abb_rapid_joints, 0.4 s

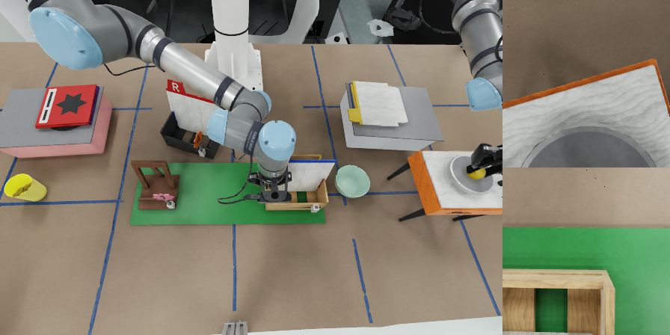R joints 37 -11 37 -76 117 65, 590 110 91, -3 4 -100, -3 -100 -4, 7. L joints -82 -110 -88 -83 -135 6, 629 658 254, 0 0 -100, -35 -94 0, 37. Camera 853 14 801, -42 6 -91, 5 100 4
T_ROB_R: MoveAbsJ [36.7,-11.3,36.9,-76.2,116.6,64.6], vmax, fine, tool0;
T_ROB_R: g_MoveTo 7.3;
T_ROB_L: MoveAbsJ [-81.7,-109.9,-87.9,-83.2,-135.3,6.4], vmax, fine, tool0;
T_ROB_L: g_MoveTo 36.7;

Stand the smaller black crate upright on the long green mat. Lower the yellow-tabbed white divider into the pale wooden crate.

T_ROB_R: MoveAbsJ [37.5,-12.3,41.7,-80.1,117.1,64.5], vmax, fine, tool0;
T_ROB_R: g_MoveTo 24.9;
T_ROB_L: MoveAbsJ [-83.1,-110.7,-89.9,-78.9,-135.3,8.5], vmax, fine, tool0;
T_ROB_L: g_MoveTo 52.3;
